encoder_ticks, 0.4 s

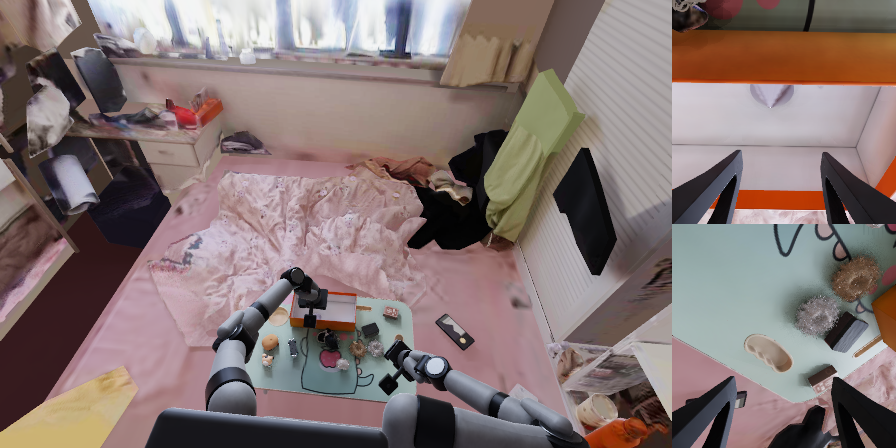R joints -46 87 -75 -133 -49 1 -35, 343 -208 133, 39 16 -91, 53 77 37, 60. L joints -46 16 -42 -63 -80 -56 -55, 552 86 79, 22 2 -98, 0 100 2, 50. Camera -122 -30 1197, 71 4 -71, 7 -100 2
1521,3042,1192,534,1487,2055,1649,60,1523,2233,1576,1326,1142,1406,1425,50

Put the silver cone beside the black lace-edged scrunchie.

1518,3040,1200,541,1501,2044,1647,62,1570,2168,1594,1411,996,1432,1527,51
